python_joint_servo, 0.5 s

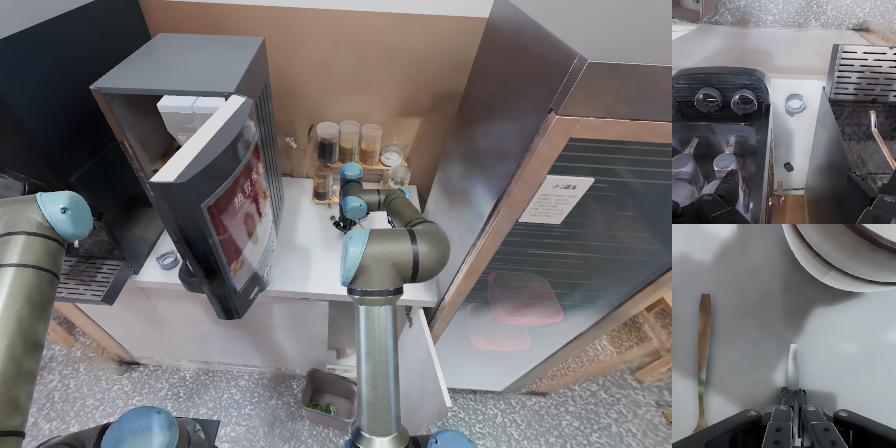R joints 97 -39 64 -116 -91 -31, 764 -80 13, 0 0 -100, -62 79 0, 5. L joints 110 -115 106 -111 -100 17, 371 529 444, 51 1 -86, -2 100 0, 88. Camera -93 -59 969, 69 2 -73, 6 -100 3
right.servo_j([1.689, -0.678, 1.121, -2.026, -1.582, -0.533])
right.gripper.move(0.005)
left.servo_j([1.919, -2.004, 1.853, -1.936, -1.749, 0.294])
left.gripper.move(0.088)

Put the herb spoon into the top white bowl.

right.servo_j([1.689, -0.719, 1.100, -1.964, -1.582, -0.533])
right.gripper.move(0.000)
